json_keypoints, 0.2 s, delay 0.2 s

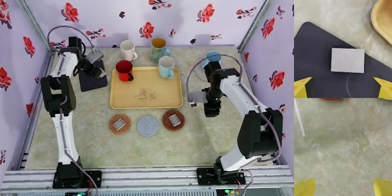R 281 -269 119, 4 -1 -100, 100 -2 4, 65. L 551 280 58, 36 -31 -88, -71 -70 -5, 65. Camera -158 16 955, 51 -1 -86, -2 -100 0
{"right": {"points": [276.2, -267.5, 239.2, 238.6, -267.9, 117.6, 323.5, -269.2, 121.1]}, "left": {"points": [508.4, 316.6, 163.8, 520.7, 250.1, 55.9, 581.5, 309.7, 59.7]}}

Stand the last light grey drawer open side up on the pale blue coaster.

{"right": {"points": [276.0, -267.4, 239.4, 238.3, -267.6, 117.8, 323.4, -268.9, 121.2]}, "left": {"points": [509.0, 315.8, 160.0, 518.6, 245.5, 54.2, 581.2, 304.2, 55.7]}}
